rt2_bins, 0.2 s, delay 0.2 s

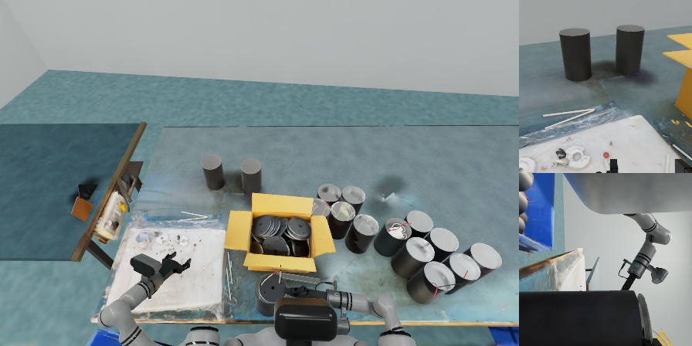R 219 7 175, 14 99 0, 0 0 100, 3. L 338 417 153, 77 -32 -56, -38 -92 0, 64. Camera -94 77 1181, 65 3 -76, 3 -100 -2

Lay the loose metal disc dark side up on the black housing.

0 128 128 129 128 128 128 255 128 128 128 128 128 128 0
